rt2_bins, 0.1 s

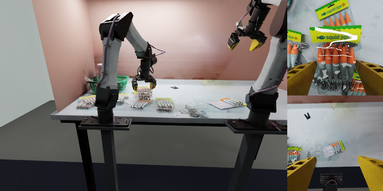R 280 -357 318, 46 -1 -89, 0 -100 2, 94. L 333 166 70, 24 7 -97, 32 -95 1, 89. Camera -519 126 329, 94 4 -33, 5 -100 0

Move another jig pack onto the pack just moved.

0 128 128 128 128 128 128 0 128 128 128 128 128 128 122
